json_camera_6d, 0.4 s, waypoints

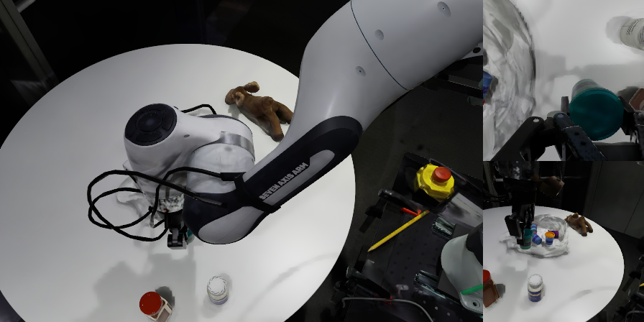R -119 140 760, 0 55 84, 3 84 -55, 50. Camera 866, 0 -55 -84
{"arm": {"position": [-0.119, 0.140, 0.760], "rotation": [1.000, -0.022, 0.018, 0.028, 0.836, -0.547], "gripper": 0.050}}

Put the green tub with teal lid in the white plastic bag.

{"arm": {"position": [-0.133, 0.003, 0.863], "rotation": [0.919, -0.331, 0.214, 0.394, 0.766, -0.508], "gripper": 0.010}}
